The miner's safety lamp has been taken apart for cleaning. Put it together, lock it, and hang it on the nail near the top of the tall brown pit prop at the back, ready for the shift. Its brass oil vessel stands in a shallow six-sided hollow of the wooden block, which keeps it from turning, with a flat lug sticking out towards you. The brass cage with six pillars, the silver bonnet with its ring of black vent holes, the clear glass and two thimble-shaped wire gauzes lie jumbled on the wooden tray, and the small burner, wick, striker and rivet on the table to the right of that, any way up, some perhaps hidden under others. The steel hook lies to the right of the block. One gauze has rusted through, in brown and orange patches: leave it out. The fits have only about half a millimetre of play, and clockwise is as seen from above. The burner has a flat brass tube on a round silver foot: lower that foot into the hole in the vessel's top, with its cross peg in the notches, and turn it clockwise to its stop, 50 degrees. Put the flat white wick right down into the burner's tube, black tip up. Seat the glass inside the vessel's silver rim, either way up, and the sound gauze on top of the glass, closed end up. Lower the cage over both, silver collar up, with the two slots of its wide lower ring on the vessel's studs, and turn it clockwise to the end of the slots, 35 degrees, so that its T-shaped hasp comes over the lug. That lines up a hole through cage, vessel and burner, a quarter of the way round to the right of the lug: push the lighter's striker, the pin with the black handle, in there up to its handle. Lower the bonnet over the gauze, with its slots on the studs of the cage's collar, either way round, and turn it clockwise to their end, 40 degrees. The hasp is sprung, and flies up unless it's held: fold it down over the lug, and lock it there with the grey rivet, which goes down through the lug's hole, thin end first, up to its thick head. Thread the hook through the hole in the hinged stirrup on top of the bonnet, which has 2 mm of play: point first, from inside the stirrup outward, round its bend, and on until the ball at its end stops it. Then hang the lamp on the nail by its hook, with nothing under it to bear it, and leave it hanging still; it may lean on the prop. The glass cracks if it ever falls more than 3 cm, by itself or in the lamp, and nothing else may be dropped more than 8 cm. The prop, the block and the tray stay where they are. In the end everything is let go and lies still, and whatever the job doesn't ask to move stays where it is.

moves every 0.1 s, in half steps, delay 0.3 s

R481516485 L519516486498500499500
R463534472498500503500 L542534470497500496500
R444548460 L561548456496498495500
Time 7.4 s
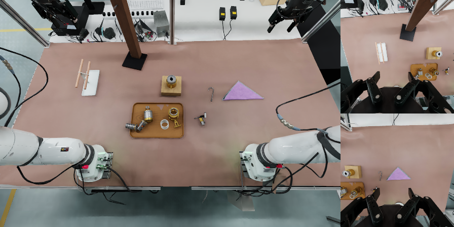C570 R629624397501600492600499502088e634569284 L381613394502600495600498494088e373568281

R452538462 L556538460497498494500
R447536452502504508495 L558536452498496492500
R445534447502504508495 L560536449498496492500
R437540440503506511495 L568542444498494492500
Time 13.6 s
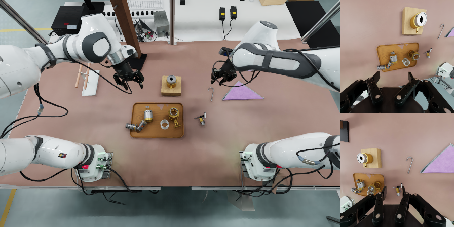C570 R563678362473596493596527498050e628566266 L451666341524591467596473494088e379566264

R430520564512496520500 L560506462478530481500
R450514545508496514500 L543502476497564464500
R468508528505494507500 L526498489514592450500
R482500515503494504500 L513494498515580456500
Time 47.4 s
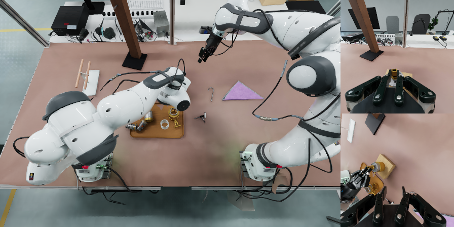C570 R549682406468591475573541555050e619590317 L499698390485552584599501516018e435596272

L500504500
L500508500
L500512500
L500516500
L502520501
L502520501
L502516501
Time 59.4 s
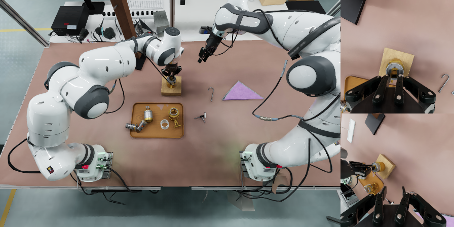C570 R549682406468591475573541555050e619590317 L499703390500600500598500519019e421600306

L498510499502544501490
L498510499502544501490
L498510499502546501490
L498510499502546501490
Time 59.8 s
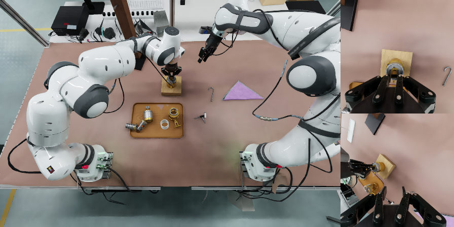C570 R549682406468591475573541555050e619590317 L499703390501600499600500504019e420600306

L498508499503546502490
L498508499503546502490
L498506499503546502490
L498506499502546501490
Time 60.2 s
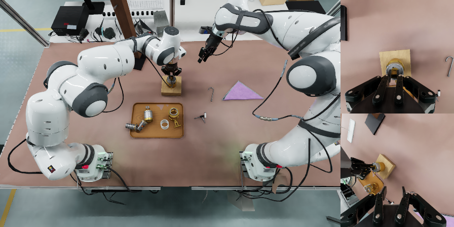C570 R549682406468591475573541555050e619590317 L499703390501600499598499482019e420600307

L498506499502546501490
L498504499502546501490
L498504499503546502490
L498502499504546500490
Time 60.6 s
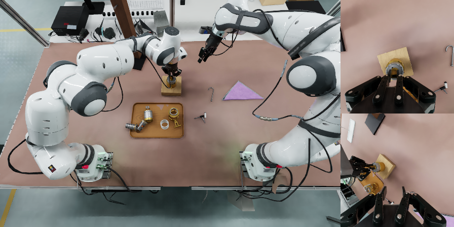C570 R549682406468591475573541555050e619590317 L499703390500600499593499462019e419600308

L498502499504546500490
L498502499503544499490
L498502499503534499490
L498502499504522500490
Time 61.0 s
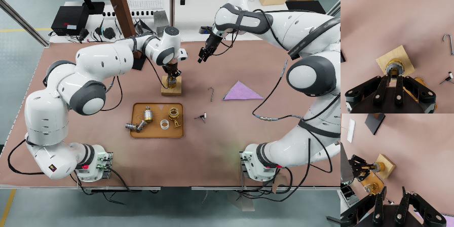C570 R549682406468591475573541555050e619590317 L499703390500600499585499447019e418600309

L498502499504514500490
L498502499504510500490
L498502499504510500490
L498502499504510500490
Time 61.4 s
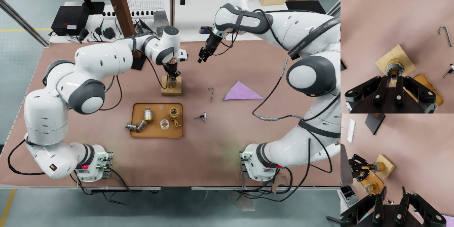C570 R549682406468591475573541555050e619590317 L499703390500600498577499436019e417600309

L498502499504508500490
L498502499502506501490
hold
hold
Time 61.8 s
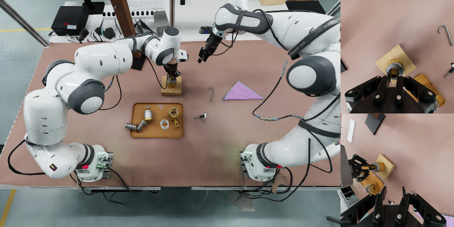C570 R549682406468591475573541555050e619590317 L499703390500600499576500435019e417600309

hold
hold
hold
L498502499500500500514
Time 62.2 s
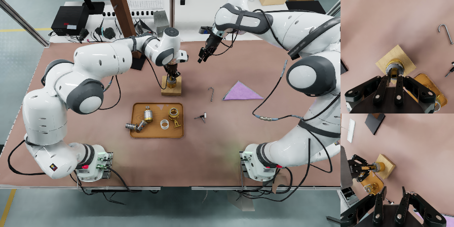C570 R549682406468591475573541555050e619590317 L499703390500600500574500433019e417599309

L498502499500500500509
L498502499500500500509
hold
L500492509
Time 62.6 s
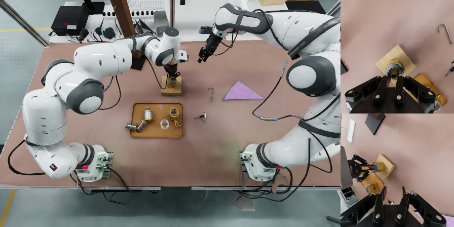C570 R549682406468591475573541555050e619590317 L499703390500600500574500433023e417599309

L500490509
L500490509
L501492507
L503492504
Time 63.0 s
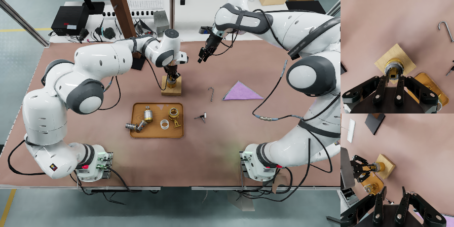C570 R549682406468591475573541555050e619590317 L499704389500600500573500432028e417599309

L502492501
L502494501
L503482499
L503470499
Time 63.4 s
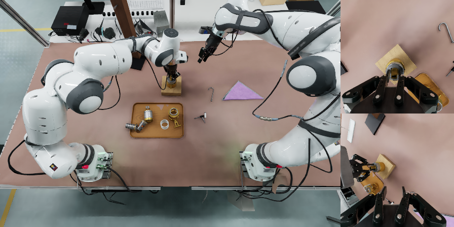C570 R549682406468591475573541555050e619590317 L499704390500600500573500432028e417599309

L501460498
L498454495
R503510483503484504500 L498454492
R505518466506470506500 L496454491
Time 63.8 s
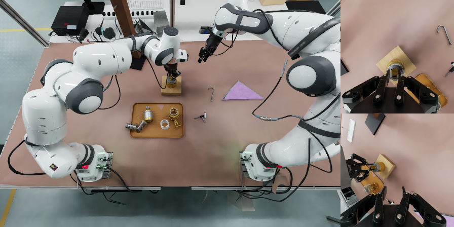C570 R549682406468591475573541555050e619590317 L499701391501600501574500433028e416599309

R508526452505458507500 L472456480496488495500
R516530442505456507500 L449456472497476489500
R519526449504462505500 L439466466496474486500
R522522448506462506500 L424472456493468480500
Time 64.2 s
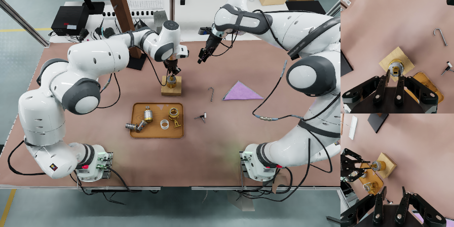C570 R548683405468591474568541561050e619590317 L499694392501600502574500433028e415596307

R526520446506460506500 L414478445492466477500
R526516448507464504500 L418486446491468479500
R528516445507462504500 L413488443491466479500
R530516441507460504500 L412488440490464476500
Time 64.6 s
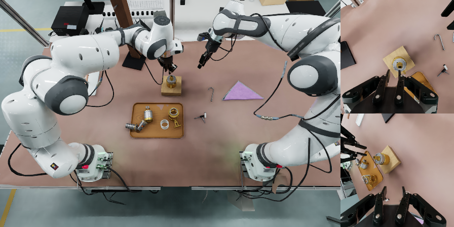C570 R548687399469590469553543573050e619590317 L492688391506600503582496443028e409589304

R531514444508464502500 L423490446491468479500
R532514442508462502500 L416490445489466478500
R535516441508460502500 L414488445490464476500
R535514446508462502500 L424490451491468479500
